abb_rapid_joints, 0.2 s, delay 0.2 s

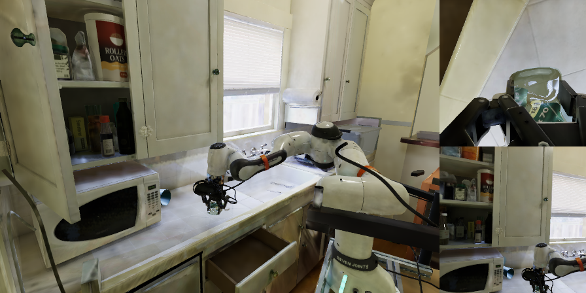R joints 104 -72 -94 -121 -87 105 125, 580 -28 62, 13 -9 -99, 97 20 11, 52. Camera 1 806 632, 53 -81 -24, -84 -55 0
MoveAbsJ [104.5,-72.0,-94.1,-121.5,-87.3,104.7,125.1], vmax, fine, tool0;
g_MoveTo 52.0;

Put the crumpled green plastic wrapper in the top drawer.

MoveAbsJ [100.5,-70.4,-91.5,-131.3,-86.6,104.0,132.6], vmax, fine, tool0;
g_MoveTo 12.5;
